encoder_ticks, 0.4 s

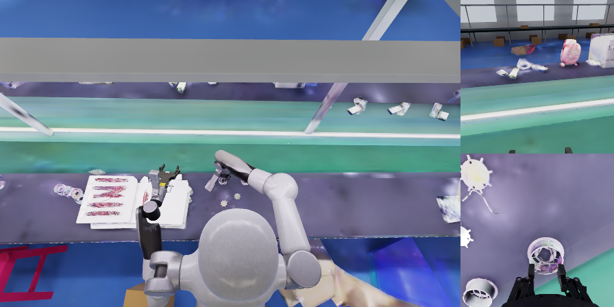R joints 86 -4 -117 -47 14 -3 67, 477 38 44, 1 0 -100, 58 81 0, 32. L joints 14 19 -20 -125 -20 41 -16, 467 321 228, 95 -13 -28, -13 -99 0, 69. Camera 54 23 1224, 45 -2 -89, 0 -100 2
3030,2001,721,1518,2206,2008,2812,32,2204,2267,1826,622,1818,2514,1867,69

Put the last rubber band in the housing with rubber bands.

3016,1991,721,1539,2210,2029,2809,29,2204,2267,1826,622,1818,2514,1867,69
